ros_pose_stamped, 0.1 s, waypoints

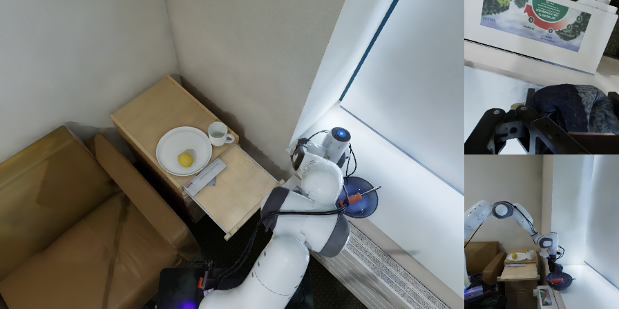R 588 -345 57, -1 -1 -100, 52 85 -1, 77. Camera 66 46 1290, 44 -1 -90, 1 -100 2
pose: {position: {x: 0.5884, y: -0.3454, z: 0.0565}, orientation: {x: -0.272, y: -0.962, z: 0.004, w: 0.002}}
gripper: {position: 0.0766}

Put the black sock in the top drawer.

pose: {position: {x: 0.5886, y: -0.3463, z: 0.0546}, orientation: {x: -0.272, y: -0.962, z: 0.002, w: -0.001}}
gripper: {position: 0.0374}
